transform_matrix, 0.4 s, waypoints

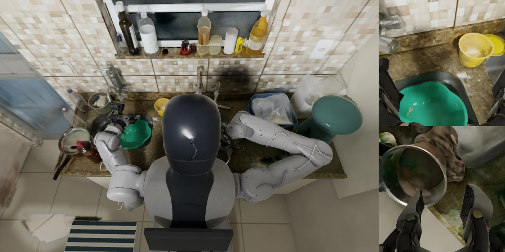R 271 -174 167, 10 16 -98, 85 -53 0, 53. L 453 339 202, 92 -28 -27, -28 -96 3, 121. Camera -178 -21 1135, 49 3 -87, 2 -100 -2
right matrix: 0.520 0.848 0.103 0.271 0.833 -0.530 0.159 -0.174 0.189 0.003 -0.982 0.167; gripper: 0.053
left matrix: 0.265 -0.279 0.923 0.453 -0.042 -0.960 -0.278 0.339 0.963 0.034 -0.266 0.202; gripper: 0.121

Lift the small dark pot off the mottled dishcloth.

right matrix: 0.528 0.848 0.047 0.265 0.845 -0.530 0.073 -0.181 0.087 0.002 -0.996 0.101; gripper: 0.052
